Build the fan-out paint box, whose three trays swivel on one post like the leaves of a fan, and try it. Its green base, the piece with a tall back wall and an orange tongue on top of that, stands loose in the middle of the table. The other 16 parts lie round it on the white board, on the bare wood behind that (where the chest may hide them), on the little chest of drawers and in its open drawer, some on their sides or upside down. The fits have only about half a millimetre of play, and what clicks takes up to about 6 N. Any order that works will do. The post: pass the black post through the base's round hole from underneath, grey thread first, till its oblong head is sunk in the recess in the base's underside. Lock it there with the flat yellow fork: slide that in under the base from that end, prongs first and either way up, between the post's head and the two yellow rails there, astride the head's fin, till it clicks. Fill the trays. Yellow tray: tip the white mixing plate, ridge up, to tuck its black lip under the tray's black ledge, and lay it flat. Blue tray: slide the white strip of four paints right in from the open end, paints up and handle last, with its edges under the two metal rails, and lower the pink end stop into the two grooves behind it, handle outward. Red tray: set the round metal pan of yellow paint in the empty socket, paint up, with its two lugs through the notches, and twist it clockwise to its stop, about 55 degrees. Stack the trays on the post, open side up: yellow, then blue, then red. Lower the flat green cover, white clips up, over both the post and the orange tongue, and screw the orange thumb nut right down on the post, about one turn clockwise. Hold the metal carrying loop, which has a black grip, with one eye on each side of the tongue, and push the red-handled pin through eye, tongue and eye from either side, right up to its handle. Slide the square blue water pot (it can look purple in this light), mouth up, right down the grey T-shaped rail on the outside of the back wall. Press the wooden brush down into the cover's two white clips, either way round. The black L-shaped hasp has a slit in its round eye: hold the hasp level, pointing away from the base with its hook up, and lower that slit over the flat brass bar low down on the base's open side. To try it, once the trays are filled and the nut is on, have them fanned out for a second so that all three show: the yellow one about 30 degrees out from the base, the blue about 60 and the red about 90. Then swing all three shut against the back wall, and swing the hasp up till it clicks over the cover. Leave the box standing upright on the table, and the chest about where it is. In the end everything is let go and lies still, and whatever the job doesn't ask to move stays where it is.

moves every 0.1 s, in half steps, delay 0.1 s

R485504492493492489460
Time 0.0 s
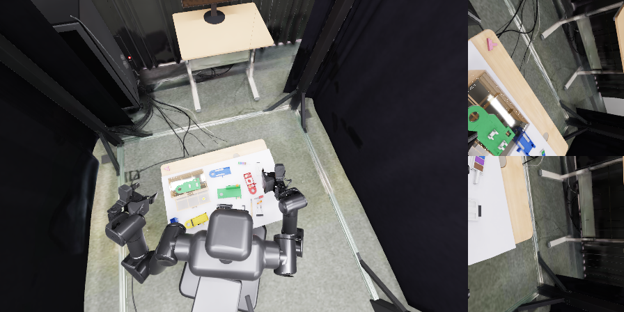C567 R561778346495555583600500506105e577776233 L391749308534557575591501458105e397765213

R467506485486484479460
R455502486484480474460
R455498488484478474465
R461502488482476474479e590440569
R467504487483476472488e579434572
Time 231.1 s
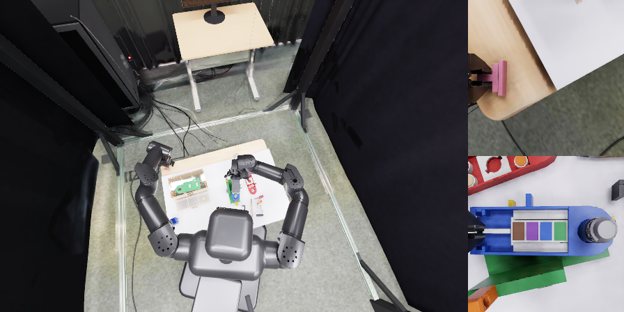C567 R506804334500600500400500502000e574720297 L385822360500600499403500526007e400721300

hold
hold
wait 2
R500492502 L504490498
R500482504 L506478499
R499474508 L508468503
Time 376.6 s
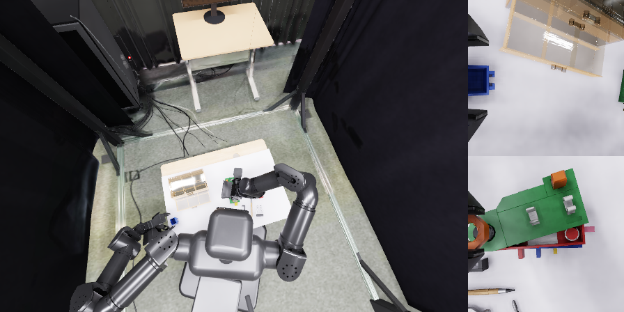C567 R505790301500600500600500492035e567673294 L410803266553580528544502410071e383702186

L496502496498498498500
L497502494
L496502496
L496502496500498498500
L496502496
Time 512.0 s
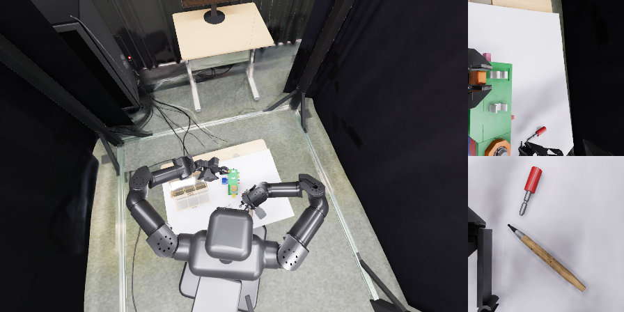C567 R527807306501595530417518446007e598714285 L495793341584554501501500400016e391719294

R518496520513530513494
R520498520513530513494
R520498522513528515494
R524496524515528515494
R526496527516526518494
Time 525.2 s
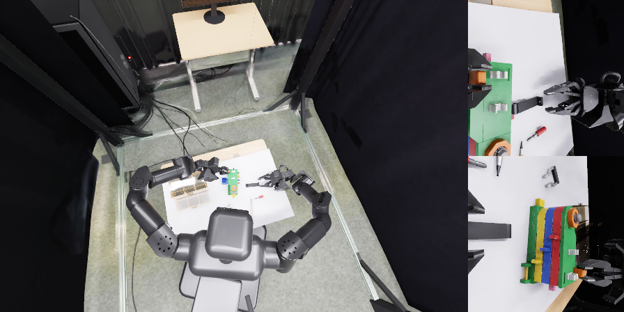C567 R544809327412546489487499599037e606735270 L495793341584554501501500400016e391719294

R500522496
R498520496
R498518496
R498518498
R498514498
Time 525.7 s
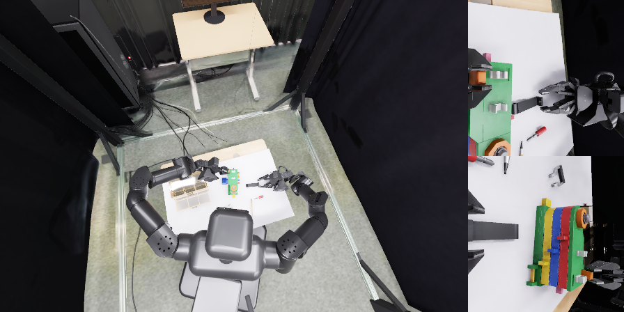C567 R545813327412547489487499599037e604738271 L495793341584554501501500400016e391719294

R498508498
R500504498
R498504498
R498504496
R498502496
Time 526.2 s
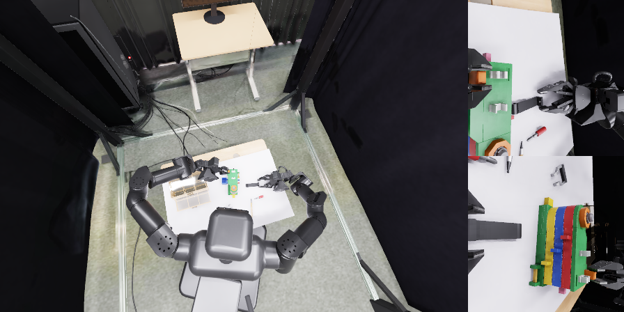C567 R544814327412546489487499599037e603739271 L495793341584554501501500400016e391719294

R498502498
hold
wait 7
R500500498500500500463
R500500498500500500463
R500500498500500500474
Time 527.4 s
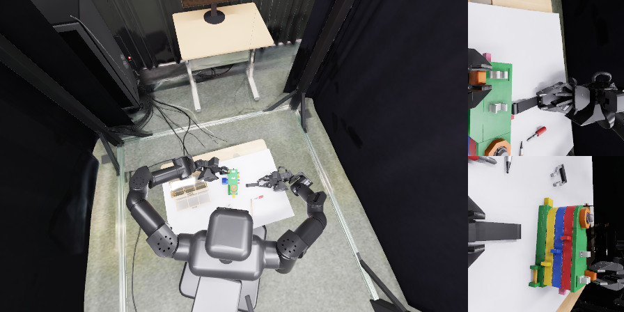C567 R544814327412546489487500599023e603738271 L495793341584554501501500400016e391719294

R502500500500500500478
R502500500500500500478
R500500500500500500478
R500500498
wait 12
R498472504
R493444507500502498490
R477424532502504496490
R461420550503506492490
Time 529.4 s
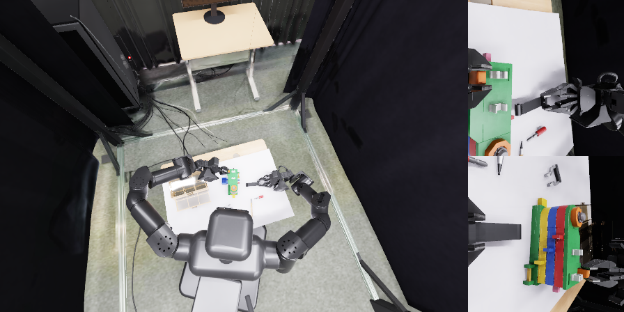C567 R543807328413548491490501599023e606733271 L495793341584554501501500400016e391719294

R450418557503506492490
R450418557503506492490
R452454558505506492490
R457488552505506494490
R466508535500504496490
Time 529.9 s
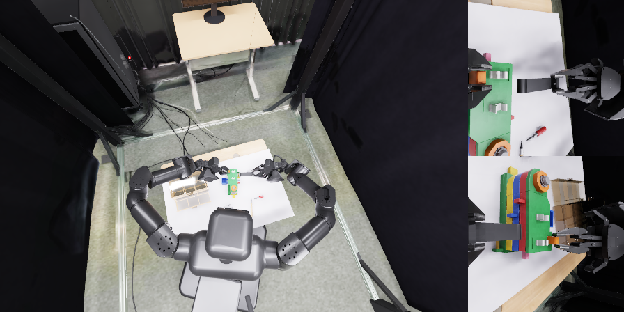C567 R531795341416555497496500600023e607724275 L495793341584554501501500400016e391719294

R484520519
R495526508
R500532500
R500526500
R500520502
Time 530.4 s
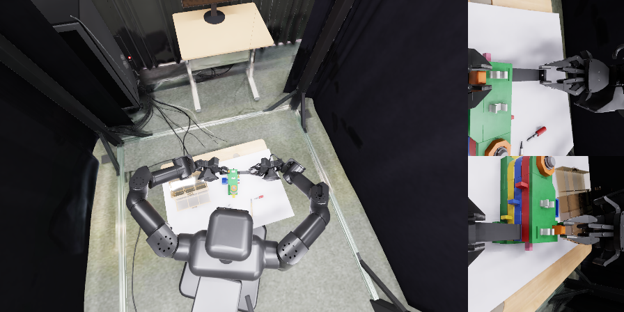C567 R529801344417555498497500600023e603727278 L495793341584554501501500400016e391719294

R500516502
R498514500
R498514500
R498514502
R500510500
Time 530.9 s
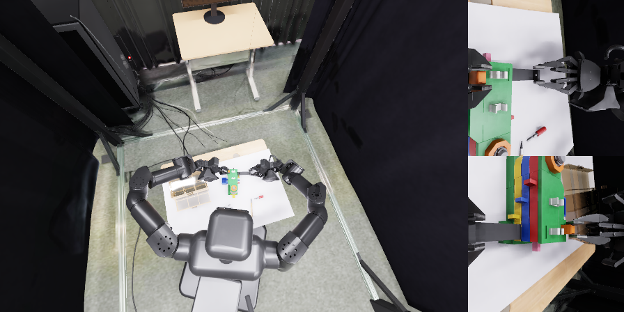C567 R529805344417555498497500600023e601730278 L495793341584554501501500400016e391719294

hold
hold
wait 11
R500504500
R500508500500502498490
R500512498500504498490
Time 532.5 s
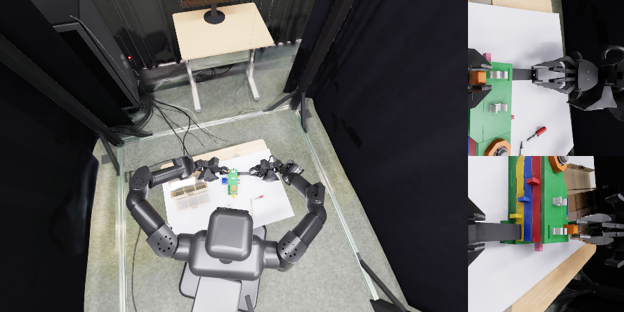C567 R529806344417556498498500600023e600731278 L495793341584554501501500400016e391719294

R500512498
R502510496
R502506498
hold
hold
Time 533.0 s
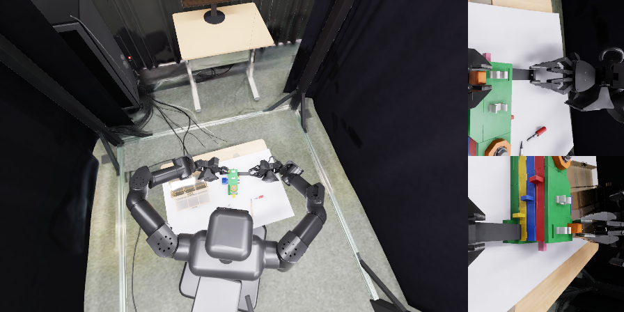C567 R530808344417556499499500600023e600732278 L495793341584554501501500400016e391719294

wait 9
R500504500
R500508498
R500510498
R500512500
R500508500
hold
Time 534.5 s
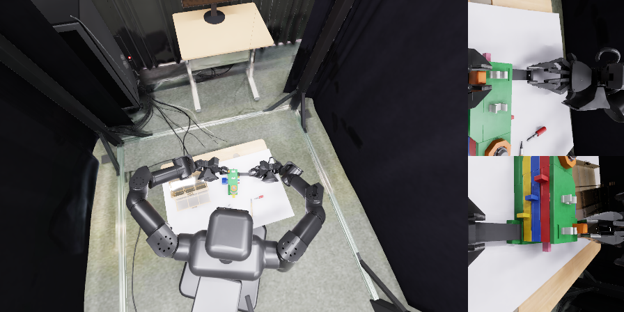C567 R530810343417556499499500600023e599733278 L495793341584554501501500400016e391719294

hold
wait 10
R500504500
R500508500
R500512500
R500512500
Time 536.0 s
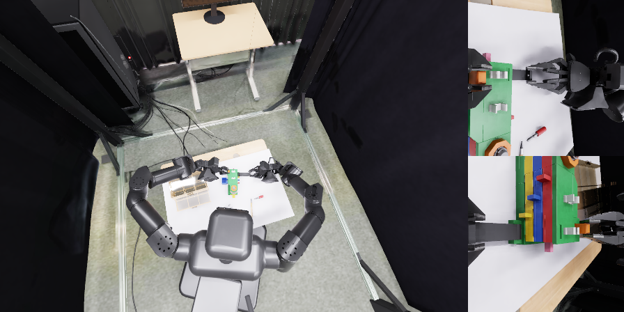C567 R530811344417556499499500600023e599733278 L496793341584554501501500400016e391719294

R500508500
hold
hold
hold
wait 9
R498492500499500486490
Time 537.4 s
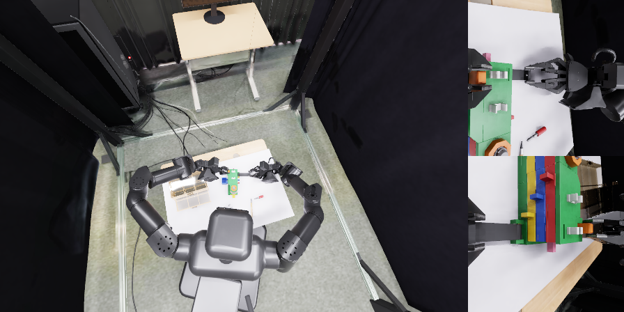C567 R530812344417556499499500600023e599732279 L496793341584554501501500400016e391719294

R496482500501500474490
R492464501503498470490
R490462503503496470490
R488464503503496472490
R486464503503498472490
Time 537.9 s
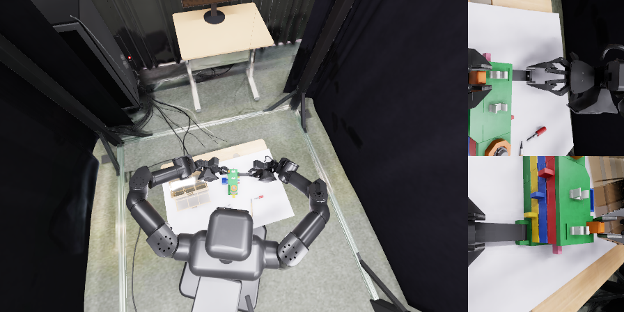C567 R529809343435576499500501600023e601722281 L496793341584554501501500400016e391719294

R484466502503498470490
R480466504503496470490
R480466504503496472490
R478468504503498472490
R484476502502498484490
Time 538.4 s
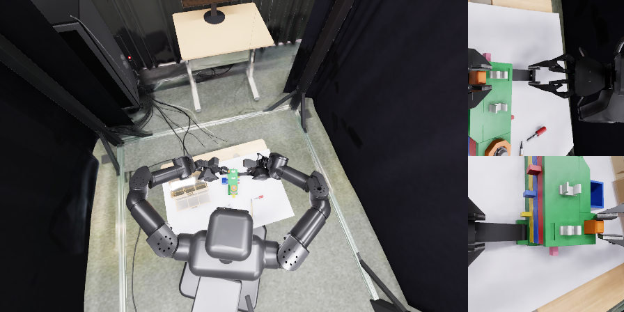C567 R527804343459591500500500600023e598712286 L496793341584554501501500400016e391719294

R488484503
R492490501
R492490501
R492490501
R492490501
R492490501
R494490501
R494492501
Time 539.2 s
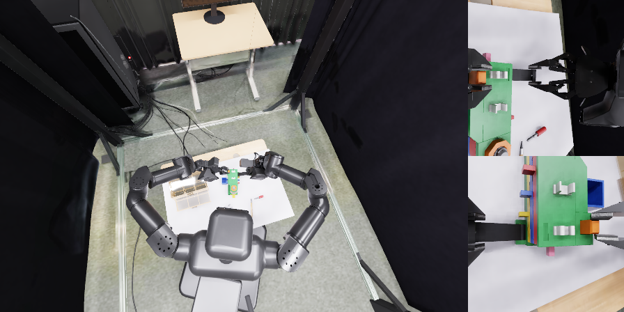C567 R526803343461592500499500600023e595709289 L495793341584554501501500400016e391719294

R496494502
R498496502
R498496502
R498496502
R498496502
R498496502
R498496502
hold
R490488501501500488508
R482480500500500476500
R470474501502498482500
R466474501503498494500
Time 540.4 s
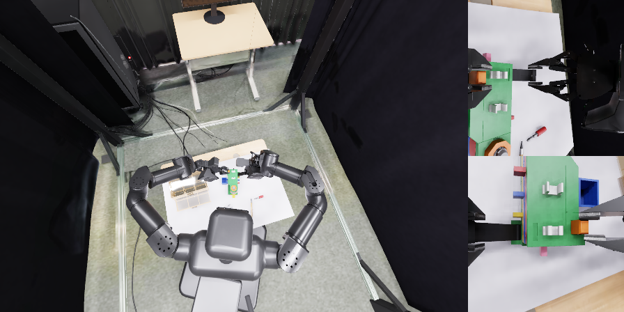C567 R521799343470595499498500600024e591706291 L496793341584554501501500400016e391719294

R472482501
R476488502
R482492502
R492496501
R494500501
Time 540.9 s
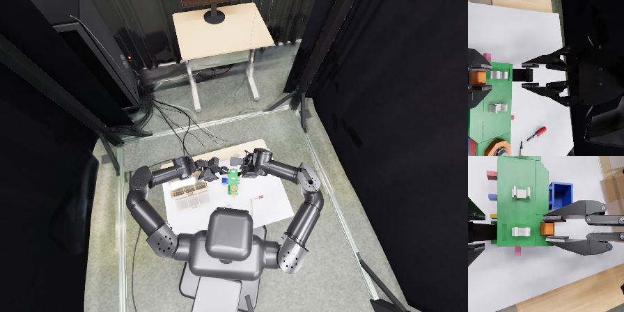C567 R515795343470595500498500600023e586704294 L496793341584554501501500400016e391719294

R492502501
R490500501
R490500501
R490502501
R490502501
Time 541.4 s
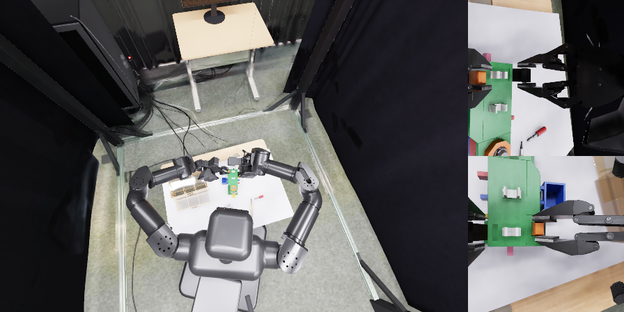C567 R512795343470595500498500600023e585704295 L496793341584554501501500400016e391719294

R496502502
R502504502
R504504502
R504504500
R504504500
R504506500
R504506500
R506504501
R506504501
R506506501
R506506501
R506506501
R506506501
R506504501500502498490
R504504500
